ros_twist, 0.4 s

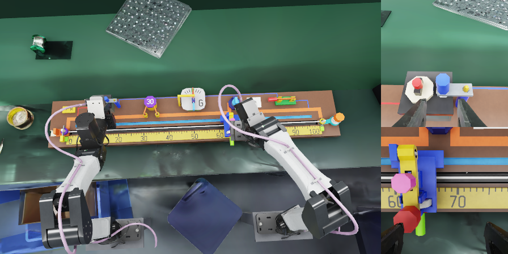R 331 -181 131, 29 0 -96, 0 -100 0, 69. L 443 327 135, 88 -1 -48, -1 -100 0, 25. Camera 81 24 1084, 27 -1 -96, -5 -100 0

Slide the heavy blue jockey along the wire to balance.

right_twist: {linear: {x: 0.002, y: 0.001, z: -0.026}, angular: {x: 0.00, y: 0.00, z: 0.00}}
right_gripper: {position: 0.070}
left_twist: {linear: {x: 0.000, y: 0.000, z: 0.000}, angular: {x: 0.00, y: 0.00, z: 0.00}}
left_gripper: {position: 0.025}
